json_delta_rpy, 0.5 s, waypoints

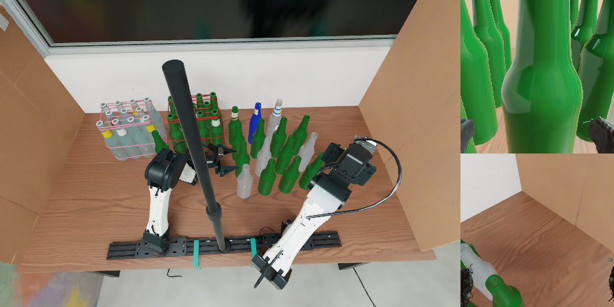R 168 -410 405, 67 -64 -38, -69 -72 0, 91. L 340 -52 135, 7 -100 0, -100 -7 -1, 87. Camera -200 -23 1008, 55 -1 -84, -4 -100 -1

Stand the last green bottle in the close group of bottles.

{"right": {"position": {"x": 0.1, "y": 0.0, "z": 0.0}, "rotation": {"roll": -0.1, "pitch": 0.0, "yaw": 0.1}, "grip": 0.98}, "left": {"position": {"x": -8.9, "y": 54.6, "z": 36.2}, "rotation": {"roll": 0.1, "pitch": 0.2, "yaw": -2.1}, "grip": 1.00}}
